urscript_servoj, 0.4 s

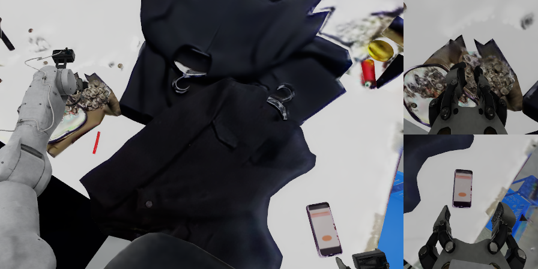R joints -73 11 37 -109 -28 -9 -7, 378 -386 114, 66 40 -64, 61 -78 15, 99. L joints 44 -45 -66 -33 36 7 -46, 480 678 26, 36 32 -88, 57 -82 -6, 17. Camera 189 1 1012, 32 17 -93, 47 -88 0
servoj([-1.2715, 0.1857, 0.6419, -1.9069, -0.4850, -0.1487, -0.1245]) # right
rq_move(45) # right
servoj([0.7742, -0.7780, -1.1501, -0.5800, 0.6346, 0.1175, -0.8032]) # left
rq_move(219) # left

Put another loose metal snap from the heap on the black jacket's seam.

rq_move(43) # right
servoj([0.8103, -0.7338, -1.1608, -0.6847, 0.6164, 0.1584, -0.8643]) # left
rq_move(255) # left
